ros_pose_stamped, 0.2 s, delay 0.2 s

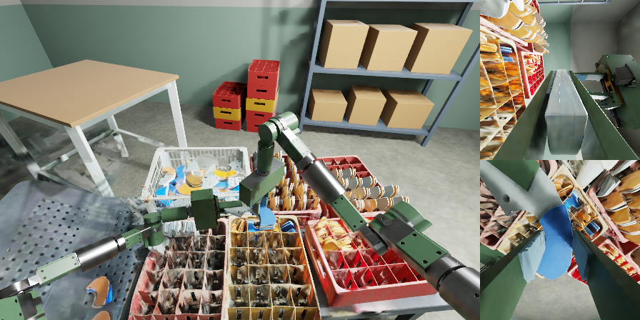R 625 -64 332, 3 1 -100, 72 -69 1, 35. L 649 7 307, 17 -98 0, -1 -1 100, 12. Base. Camera 135 -1 908, 79 0 -62, 0 -100 -1
right_pose: {position: {x: 0.6254, y: -0.0641, z: 0.3316}, orientation: {x: 0.920, y: 0.391, z: 0.017, w: 0.000}}
right_gripper: {position: 0.0346}
left_pose: {position: {x: 0.6490, y: 0.0070, z: 0.3072}, orientation: {x: 0.706, y: 0.058, z: 0.065, w: 0.703}}
left_gripper: {position: 0.0119}
base: {forward: 0.0000, left: 0.0000, turn_left: 0.000}

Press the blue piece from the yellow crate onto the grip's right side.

right_pose: {position: {x: 0.6238, y: -0.0630, z: 0.3317}, orientation: {x: 0.920, y: 0.392, z: 0.016, w: 0.000}}
right_gripper: {position: 0.0181}
left_pose: {position: {x: 0.6491, y: 0.0070, z: 0.3073}, orientation: {x: 0.706, y: 0.058, z: 0.065, w: 0.703}}
left_gripper: {position: 0.0000}
